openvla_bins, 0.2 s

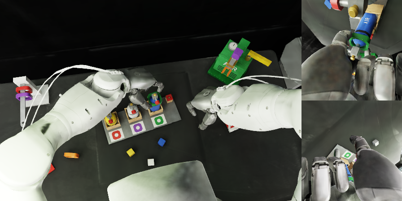R 168 67 960, 5 58 81, 32 76 -56, 41, tips -55 -70 201, -52 -119 200, -27 -76 100, -7 -79 93, 14 -82 85. L 6 -9 969, 30 47 83, 46 -83 31, 51, tips -51 66 198, -50 128 198, -26 77 98, -6 78 94, 16 80 88. Camera 1028, 0 -33 -94

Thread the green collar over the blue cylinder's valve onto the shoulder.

128 128 128 128 128 128 114 128 128 128 128 128 128 128 128 128 128 128 128 128 128 128 128 128 128 128 128 128 164 128 128 128 128 128 128 128 128 128 128 128 128 128 128 128
